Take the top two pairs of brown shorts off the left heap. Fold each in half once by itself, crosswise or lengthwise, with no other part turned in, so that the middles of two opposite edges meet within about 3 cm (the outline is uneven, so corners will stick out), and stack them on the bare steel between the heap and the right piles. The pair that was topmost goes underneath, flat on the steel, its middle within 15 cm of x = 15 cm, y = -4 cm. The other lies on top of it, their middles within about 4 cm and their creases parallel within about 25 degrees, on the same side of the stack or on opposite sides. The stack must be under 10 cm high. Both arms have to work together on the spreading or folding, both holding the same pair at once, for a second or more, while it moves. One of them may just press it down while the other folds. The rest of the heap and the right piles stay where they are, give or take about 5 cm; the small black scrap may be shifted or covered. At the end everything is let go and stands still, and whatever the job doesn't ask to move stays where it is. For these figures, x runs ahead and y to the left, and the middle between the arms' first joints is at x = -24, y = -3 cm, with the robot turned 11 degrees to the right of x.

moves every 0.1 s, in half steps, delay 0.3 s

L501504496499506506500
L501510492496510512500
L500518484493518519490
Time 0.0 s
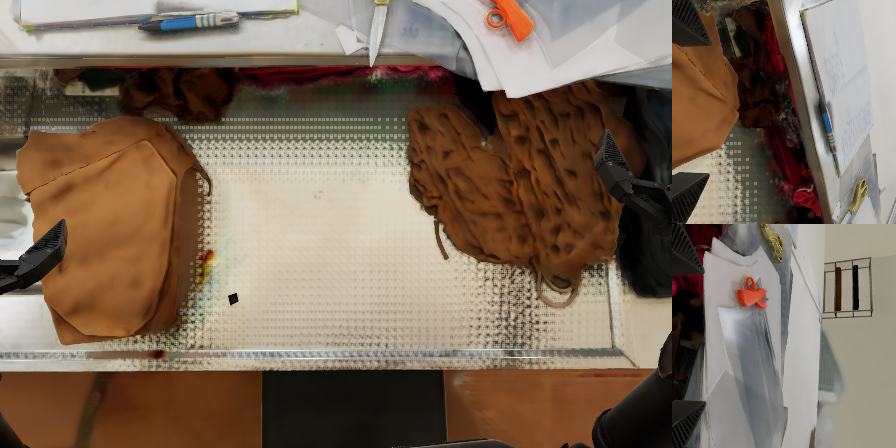C579 R596666320474525593596501526103e588694198 L407668290533559574592499460103e409680190

L501524478490526525490e470466457
L500530474487530530483e461454448
L495534469486532536487
L499538469486534536483
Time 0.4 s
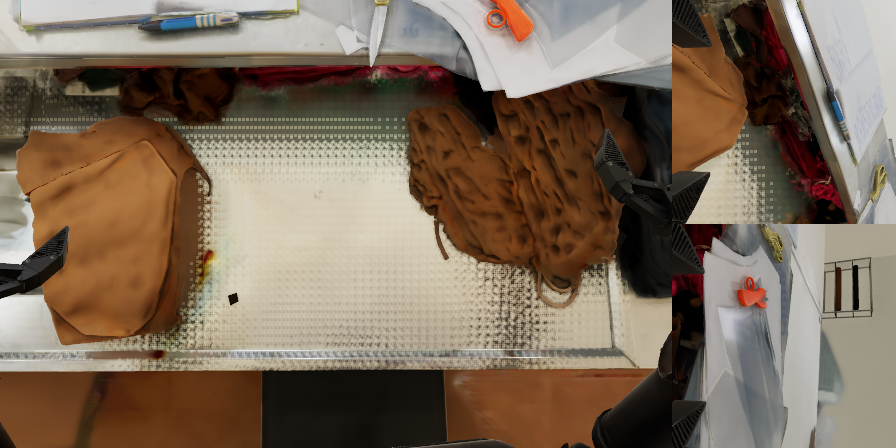C579 R596666320474525593596501526103e588694198 L408671288535565568585509448097e406677186

L501538470484534536488
L501536468484534536484e464438460
L499534467486536536489e464432460
L497538465484536538484
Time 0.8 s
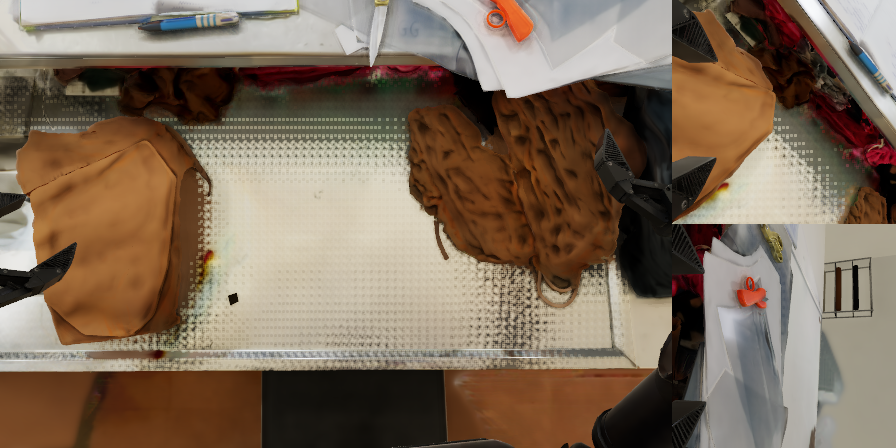C579 R596666320474525593596501526103e588694198 L408677282530579553564524427078e400668178

L499538467484534536489
L501534468486534536484
L503532470486536536489e476442482
L504530472487534532484e476440486
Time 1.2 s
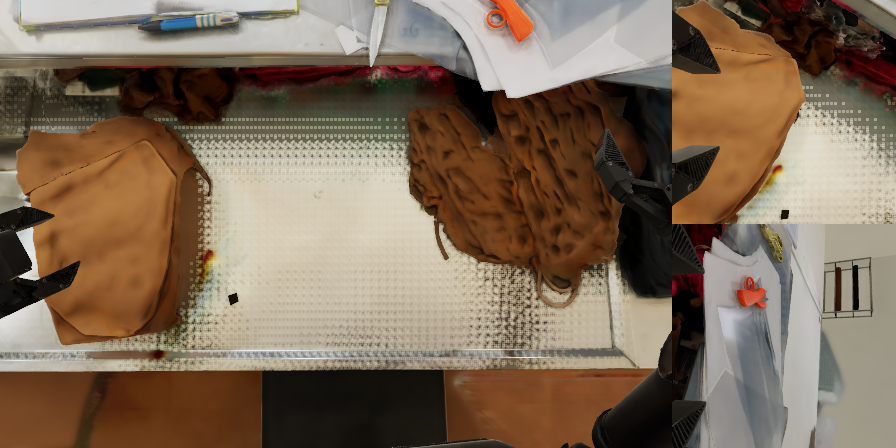C579 R596666320474525593596501526103e588694198 L408684276519590539536531412061e394657173

L502530472488530528488
L501524478491520521491
L502516484494514515500
L503508492497508508500e492476499
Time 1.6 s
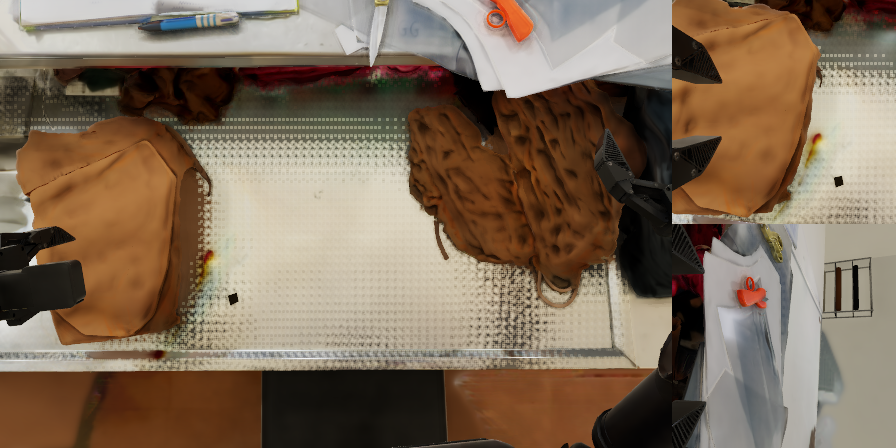C579 R596666320474525593596501526103e588694198 L408689271505596529506529404043e391649170

L503504496e494482499
L499502496
hold
hold
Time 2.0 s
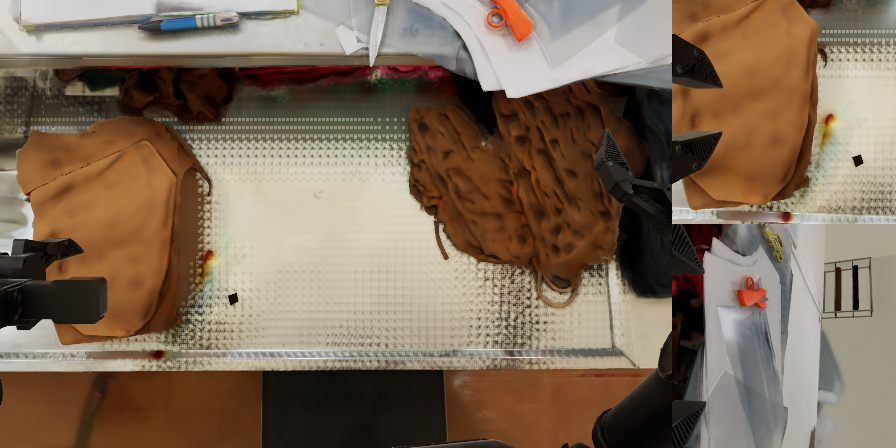C579 R596666320474525593596501526103e588694198 L408691270500596527499527404040e390646170

hold
L500510488
L497518479498502500500
L494534463
L489544450500502500500
L491554438500502500500e542498423
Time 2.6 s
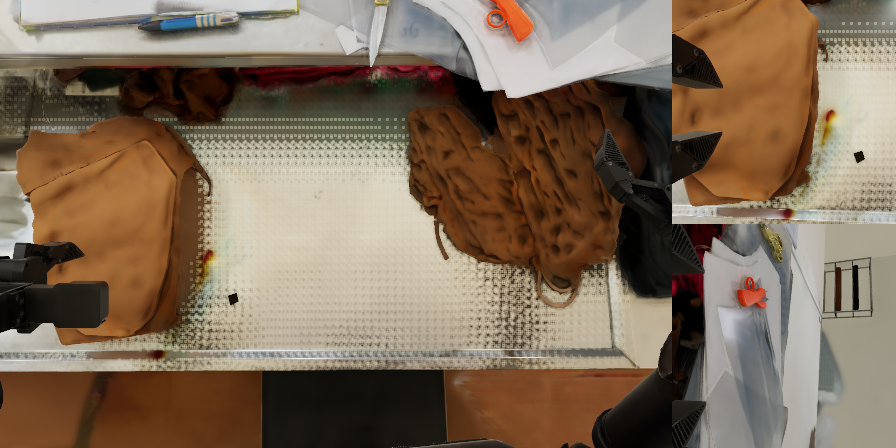C579 R596666320474525593596501526103e588694198 L408693267501597526497526403040e392646166

L488556433498502500500e544492424
L488556431
L487552437498500500500
L491542450
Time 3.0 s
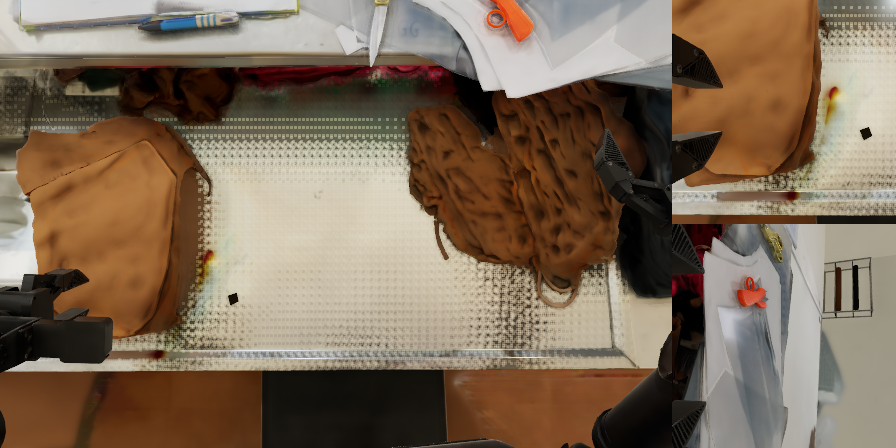C579 R596666320474525593596501526103e588694198 L407702257501596527494527404040e398646155

L492532460
L497518481
L499508492
hold
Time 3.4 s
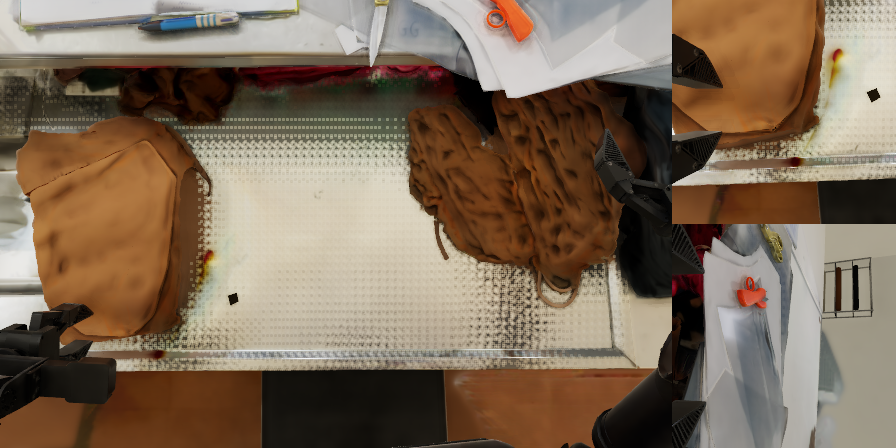C579 R596666320474525593596501526103e588694198 L405710248501596526493526404040e405645145

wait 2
L499512504
L503522509500498500500
L504530511500496498500
L506534515500496498500
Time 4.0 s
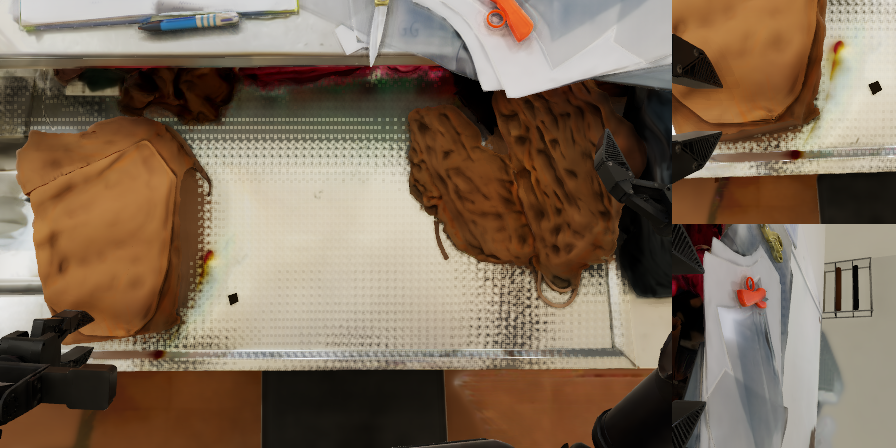C579 R596666320474525593596501526103e588694198 L405712247501597526494526404040e406645144

L504530511
L505522509
L501516506
L499512506
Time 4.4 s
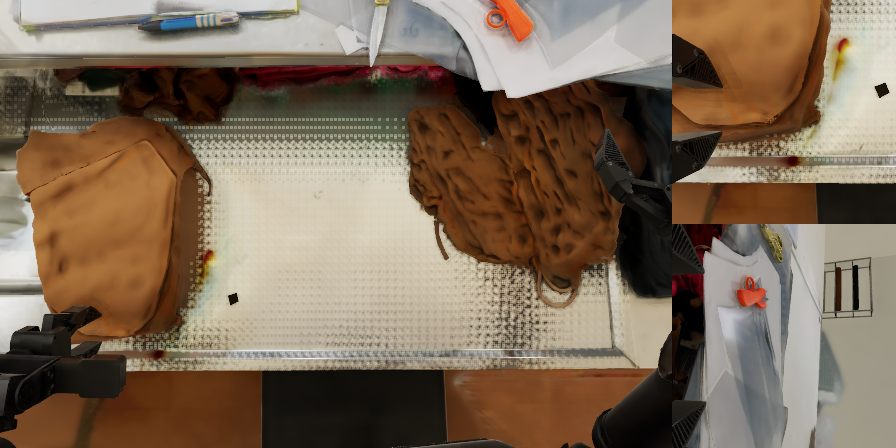C579 R596666320474525593596501526103e588694198 L406718249501597526496526404040e405646146

L499506504500500500460
L500504502500498500460
L498502498498498500469
L500502498500500500476
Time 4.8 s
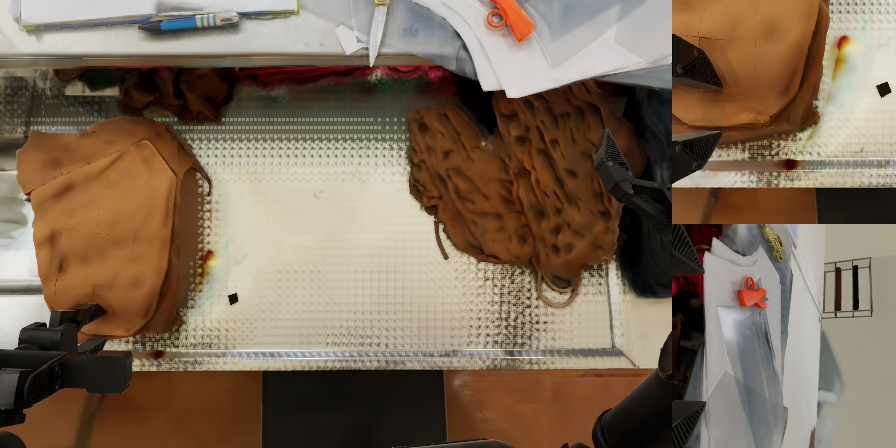C579 R596666320474525593596501526103e588694198 L406720250501596527496527404031e404647147

L500500502502500500484
L499500504502500500492
L499498504502500500492
L499498504502500500492
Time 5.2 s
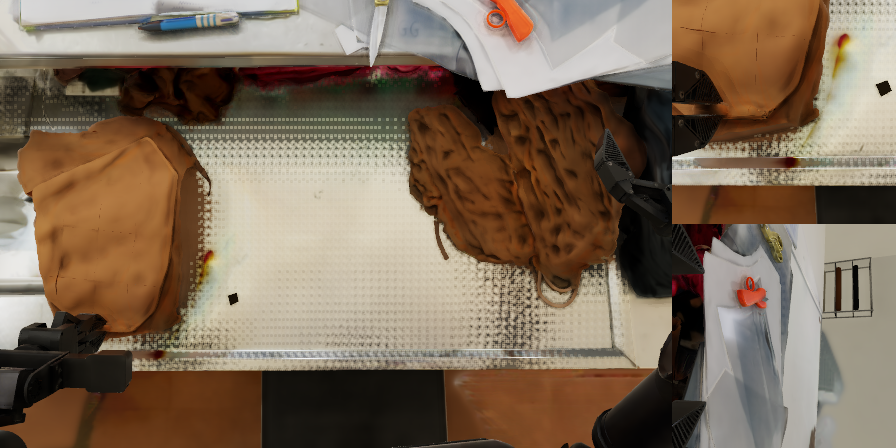C579 R596666320474525593596501526103e588694198 L406720249501597525496525403009e404647147

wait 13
L499486504
L499474504
L499454508504500501492
Re518496491 L498442512506500501492
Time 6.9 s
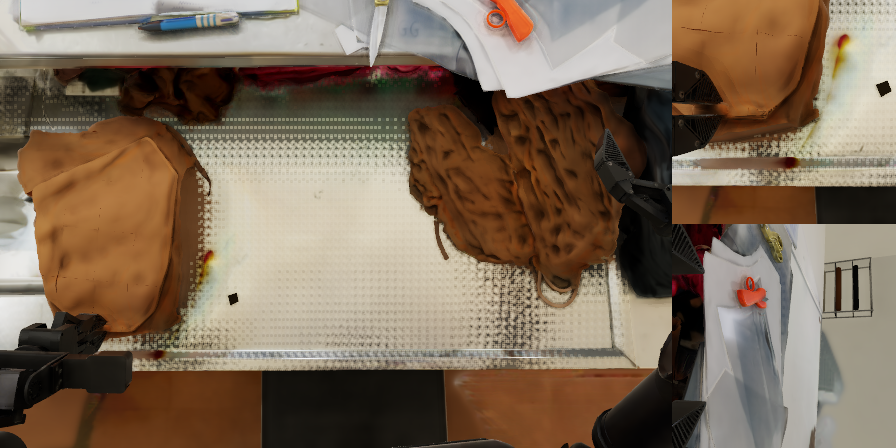C579 R596666320474525593596501526103e589694198 L406719249501597526496526403009e404647147

Re522494487 L499420522512500502492
R506504499 L498404528514500500492
L498394540518504499492
L498390550524506500492
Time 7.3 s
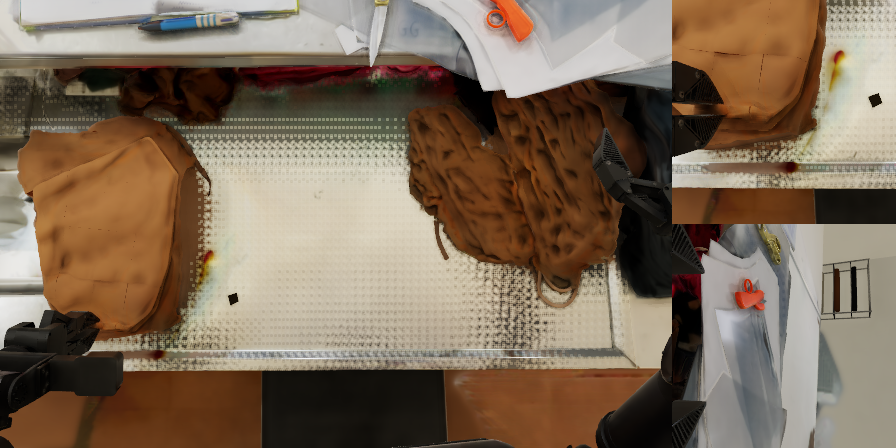C579 R596666320474525593597500526103e590694197 L406708251501596529497529404009e404647147

L499388561526508500492
Re524492487 L500386565526512500492
Re526492486 L501388571526516500492
R506502499 L503392573527518498492
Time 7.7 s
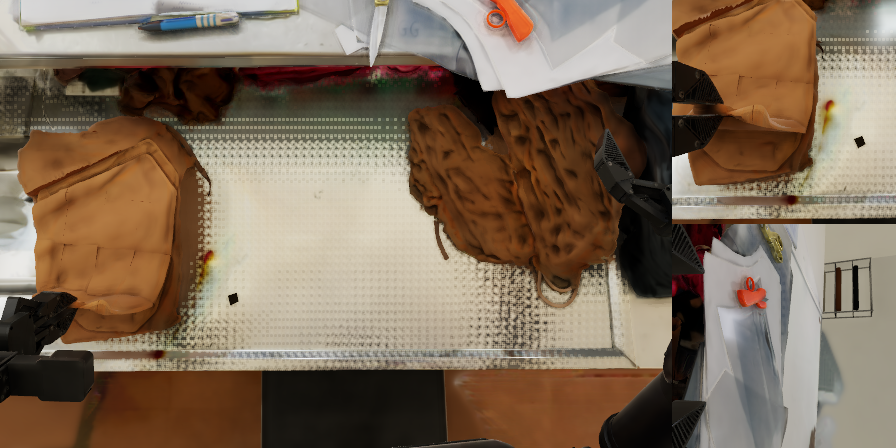C579 R596666320474525593596501526103e591694196 L407687260505590543494543410009e403649150

R487506490498494500500 L515400577525522498492
R475514480496490497500 L522404580523524497492
R461524466495484495481 L536410580523528495492
R448530456493478495481e537482443 L547416580521528495492
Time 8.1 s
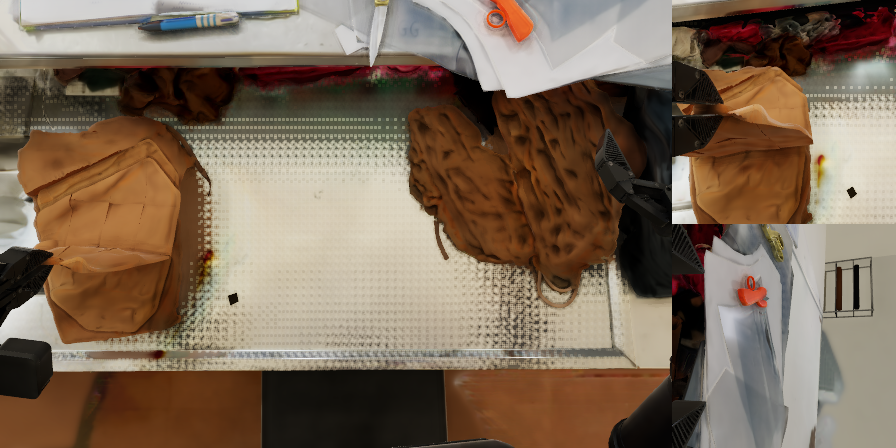C579 R595667319473526593596501528103e594693193 L408666275513581557484558420009e396649160

R434544443489472492465e547474432 L558432571517530494492
R431552433485468490473 L569440567517532494492
R420556427485464490464 L574456544513530496492
R418554429487466490475 L577466524509528497492
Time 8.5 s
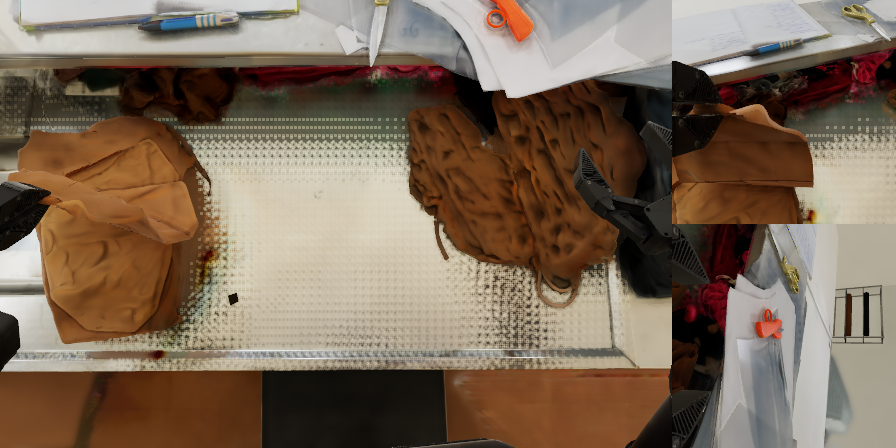C579 R586673311461531586591498542081e598690185 L418649290529571564472570435009e388643174

R416558427485466492465 L581480496506528499492
R414556424485464492475 L583490476504526499492e497502518
R414554428487468492467 L588502455502526498492e504516503
R413554432487470494478 L590508441502526500492
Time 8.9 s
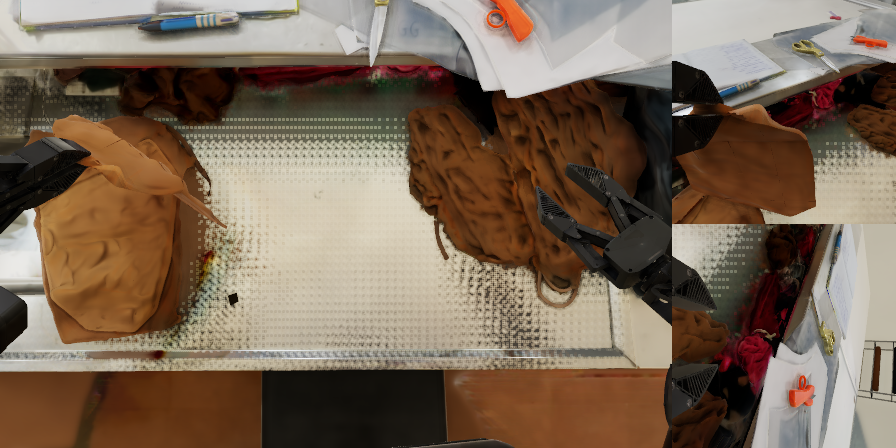C579 R569684296443543571577497564041e605685174 L434642296545565561462576447009e384638183

R411552436490476497480 L589514437500524500492
R412548442492484497491 L586516438500522500492
R405548443494490501500 L580522451500518500492
R405544449498494502500 L572528464500516500492
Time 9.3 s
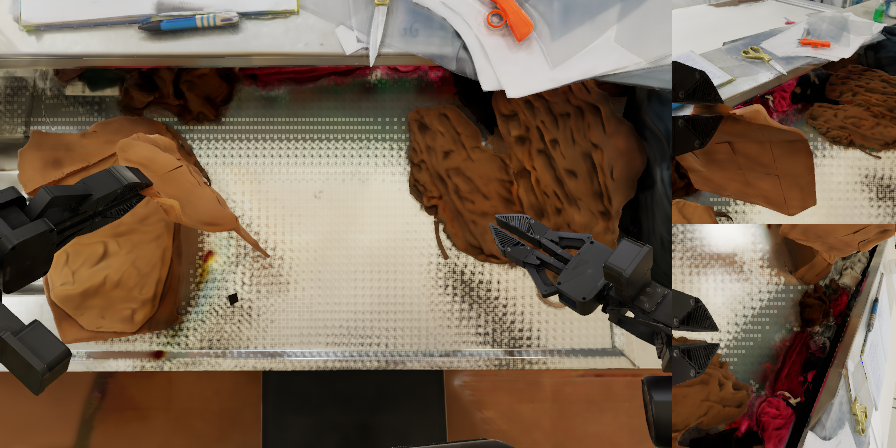C579 R553695284434552555563498578003e609680168 L452644285555564553454577456009e385640183

R405544447495496503500 L562536479500512500492
R405542449495496505500 L556542490498510502492
R418536455497498506500 L542540500498506502492
R429534459 L531536507
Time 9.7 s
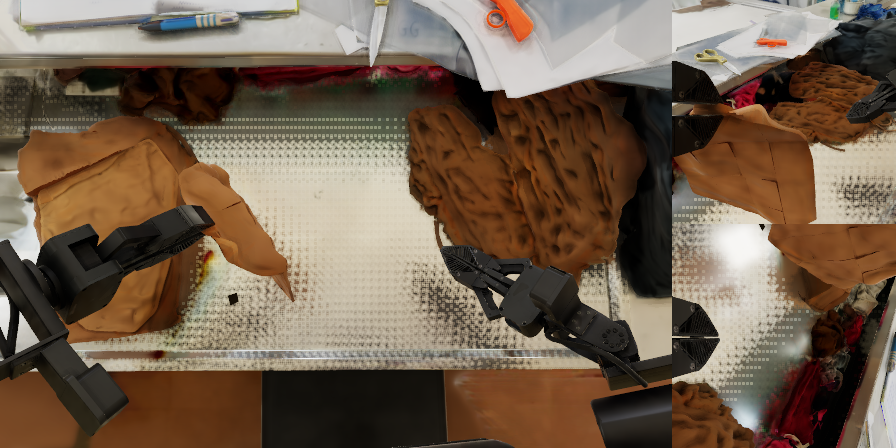C579 R536705275433554551560498580000e609678164 L467649278561563548449577462009e385640183

R448528468 L523530508
R459520476 L517524505
R480512487 L510512501
R491504493 L504504499
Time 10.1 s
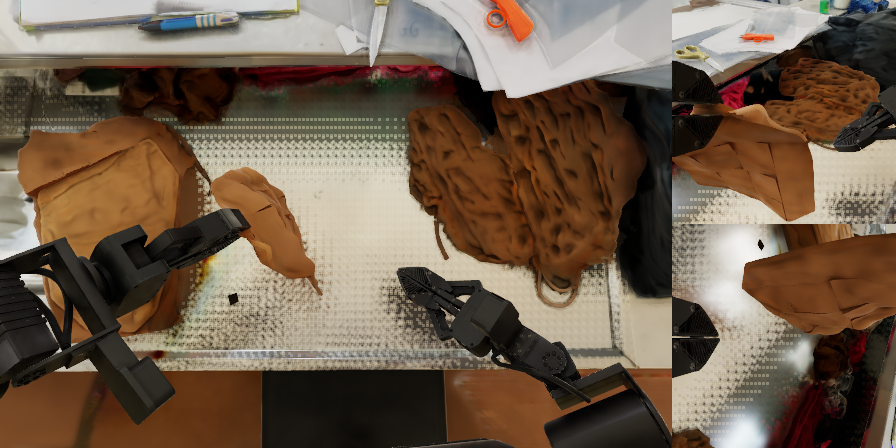C579 R523711268432553550559498581000e607678161 L474656280562564546448577463009e384638186

R499502496
R499502496
R499502496
R499502496
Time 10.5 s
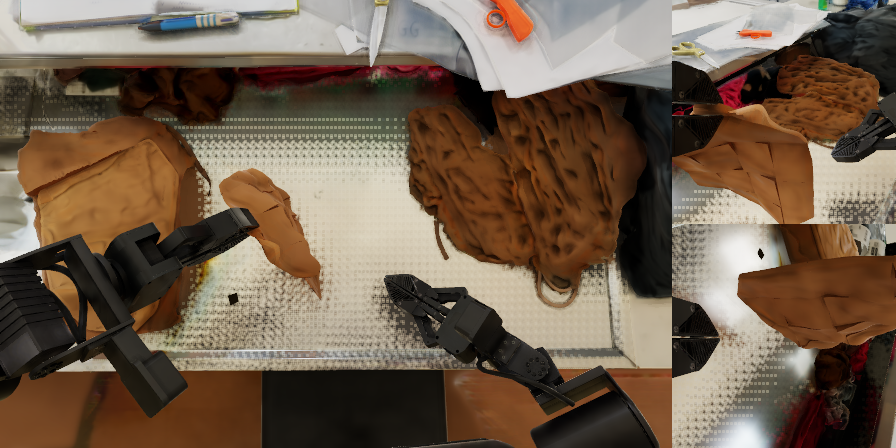C579 R520712267431553550558499581000e606678161 L475657280562564546448577463009e383637187

hold
hold
hold
hold
hold
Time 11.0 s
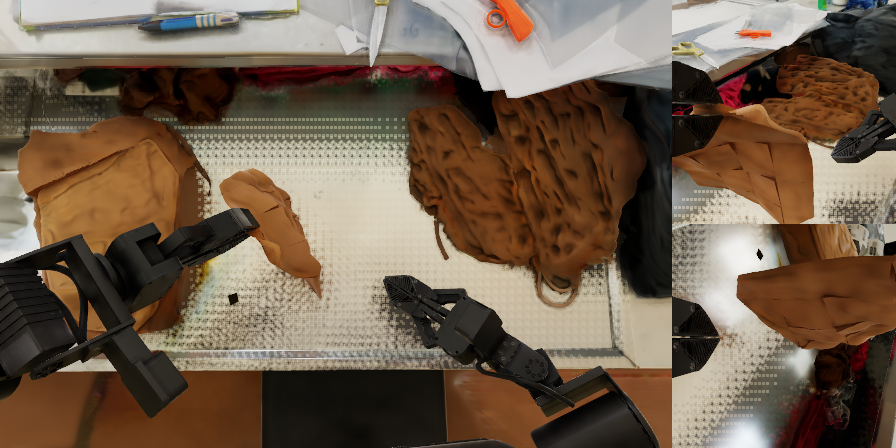C579 R520712266431553550559500581000e607678161 L475657280562564545448577463009e383637187

L507506505
L516512513
L528524518
L537532524
L541540524
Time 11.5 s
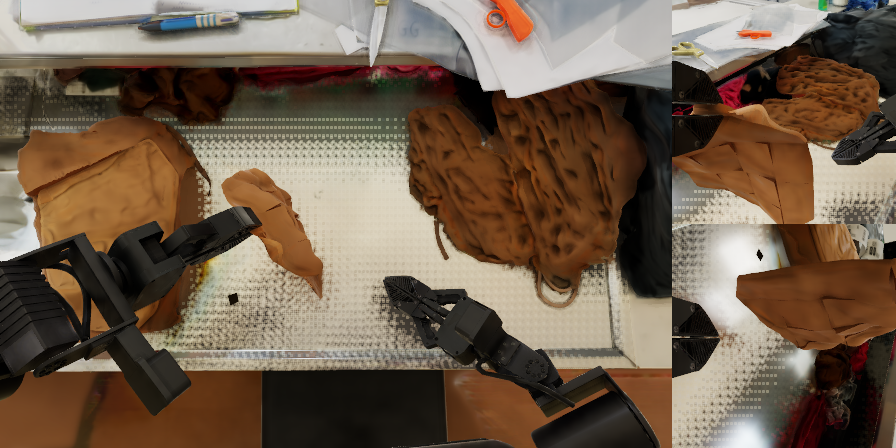C579 R520712266431553550559500581000e607678161 L477658281562564546448577462009e383635190

L541544524
L537550522
L533554519
L528558516
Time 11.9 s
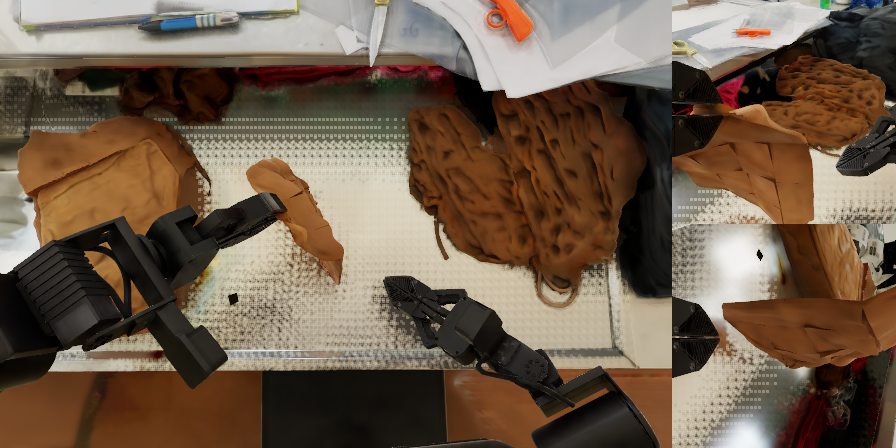C579 R520712266431553550559500581000e607678161 L485665287562563546449578463009e382628199

L526560516
L524564516
L522564513
R486506510 L523564512
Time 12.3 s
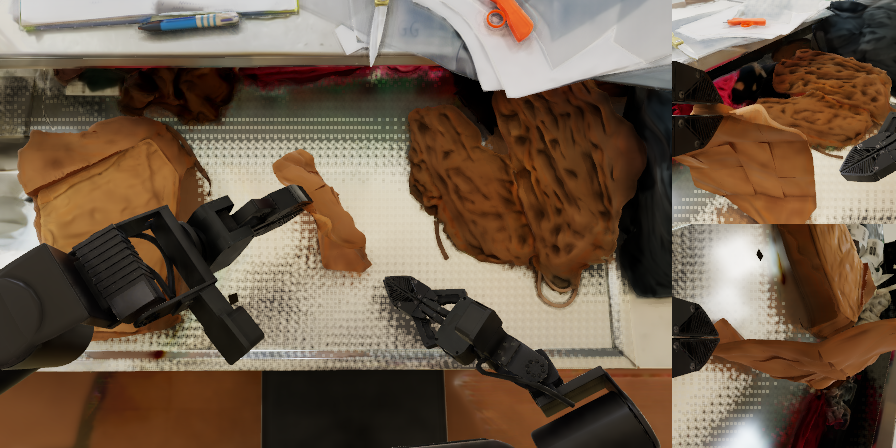C579 R520712266431553550559500581000e607678161 L491675292562563546449577463009e384620210

R475514520 L522564513
R454522534 L526564514
R441528544 L530560519
R435530545 L533552519
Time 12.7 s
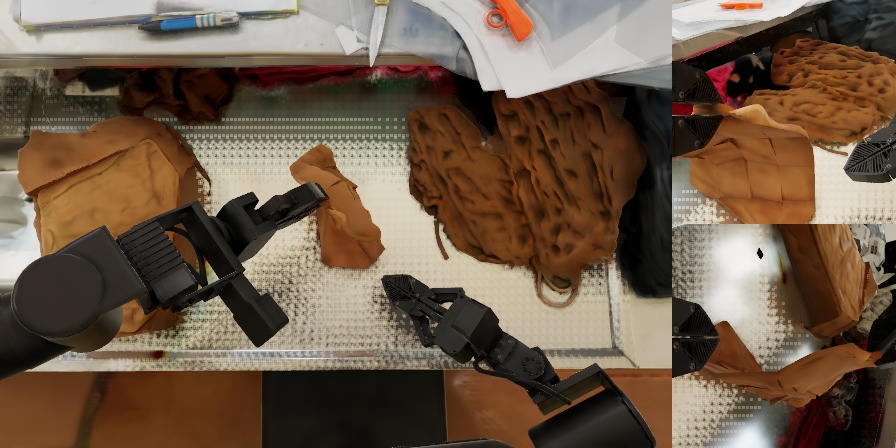C579 R518714268432553550559500581000e605680165 L496687296562563546449577463009e388616223

R437530543 L537546522
R452542533 L532534517
R466550523 L525524512
R477558517 L511510508
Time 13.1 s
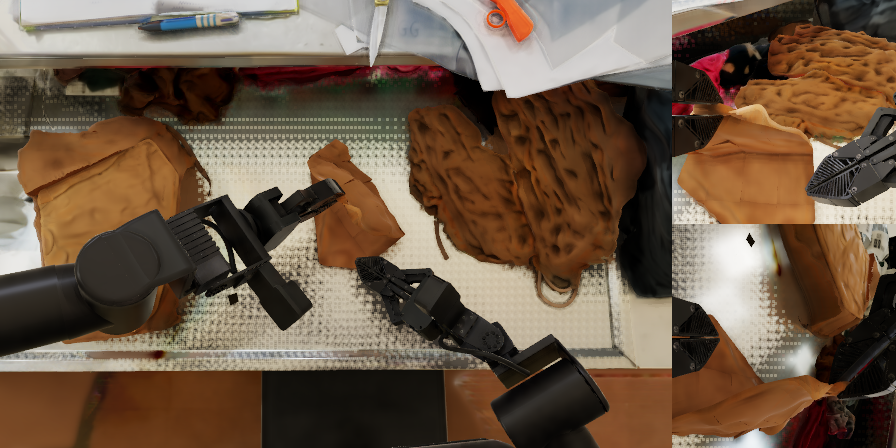C579 R507721276432553550559500581000e598688174 L503697300562564546448577462009e394615235

R480560513 L503502505
R487550508 L499498504
R489540504 L501498504
R493524503 L501498504
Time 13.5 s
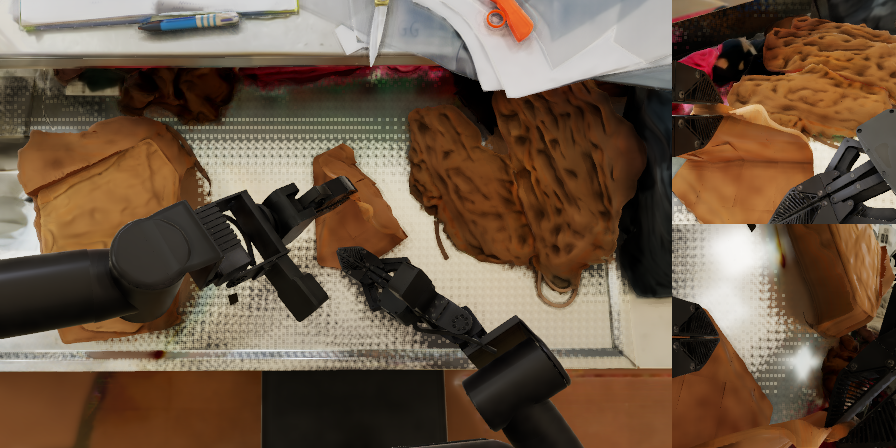C579 R501732281431552550559500581000e594691178 L505700301562564545448576462009e397616240

R498516502 L499496504
R500512498e509500509
R500510498e509500509
R501508496
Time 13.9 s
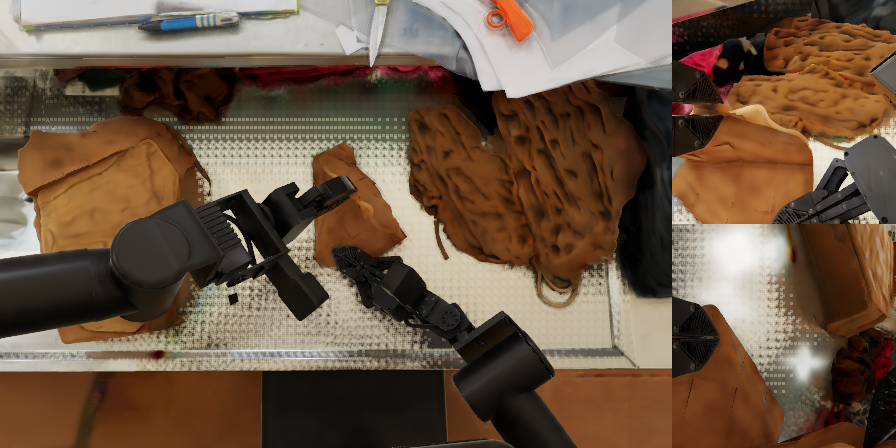C579 R500737281431552550559500581000e593691179 L506700302562564545448577462009e397616241

R503508496
R503508496
R501508496
R500506498
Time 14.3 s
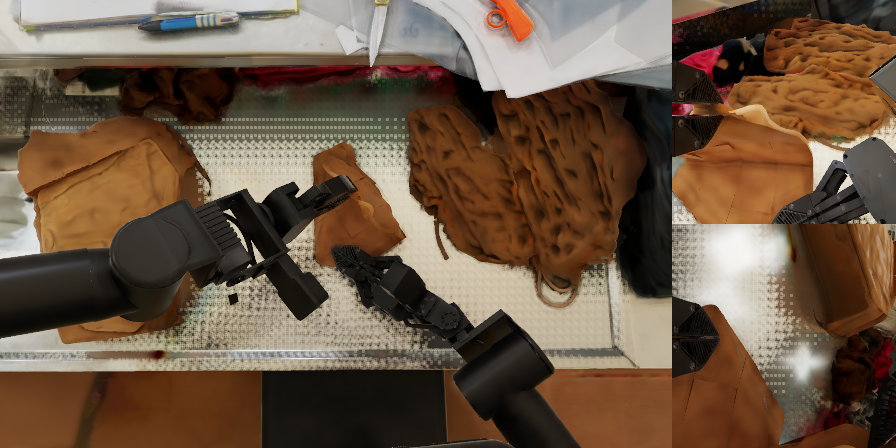C579 R500738282431552551559500581000e593691180 L506700302562564545448577463009e397616240

R500506498
R500506498
R500504498
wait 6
R500504498 L502502500
R500506498 L504504503
R500506498 L507510505498500502492
R500504498 L511512506
L511512506497500504492
